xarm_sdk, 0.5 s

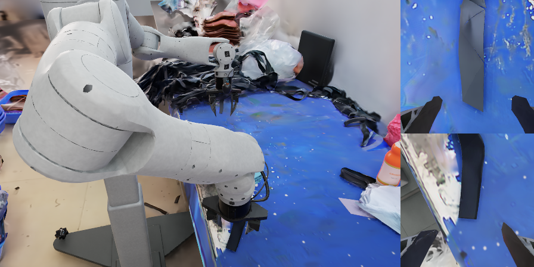R 264 -320 98, 10 19 -98, 88 -48 0, 67. L 418 261 99, -2 -22 -98, -100 9 0, 69. Camera 75 -765 683, 19 82 -54, 97 -23 0
right.set_servo_cartesian([263.6, -320.0, 97.7, -179.9, -12.3, 61.3])
right.set_gripper_position(691)
left.set_servo_cartesian([418.0, 261.2, 99.2, -179.9, -12.6, -95.4])
left.set_gripper_position(719)

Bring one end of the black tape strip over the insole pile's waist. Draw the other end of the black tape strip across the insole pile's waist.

right.set_servo_cartesian([270.8, -300.7, 24.7, -179.6, -8.0, 55.9])
right.set_gripper_position(578)
left.set_servo_cartesian([413.6, 226.5, 27.0, -180.1, -8.3, -93.8])
left.set_gripper_position(711)
